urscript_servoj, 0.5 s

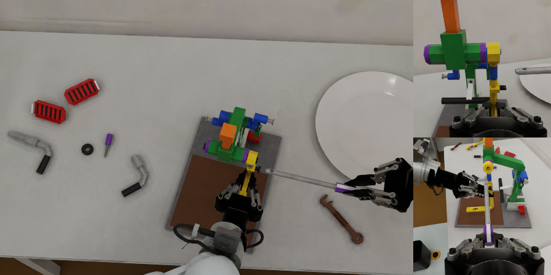R joints 0 10 -48 96 43 -7 -59, 433 -241 212, 12 69 -72, 99 -17 0, 18. L joints 46 -71 34 -102 -39 17 -55, 483 -60 132, 90 -20 -40, -21 -98 0, 12. Camera 113 -1 1092, 42 3 -91, 8 -100 0
servoj([-0.0004, 0.1673, -0.8445, 1.6710, 0.7553, -0.1288, -1.0322]) # right
rq_move(204) # right
servoj([0.8064, -1.2310, 0.5916, -1.7789, -0.6780, 0.3048, -0.9622]) # left
rq_move(221) # left

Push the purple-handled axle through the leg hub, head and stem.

servoj([0.0206, 0.1523, -0.8232, 1.7270, 0.7929, -0.1947, -0.9992]) # right
rq_move(255) # right
rq_move(255) # left
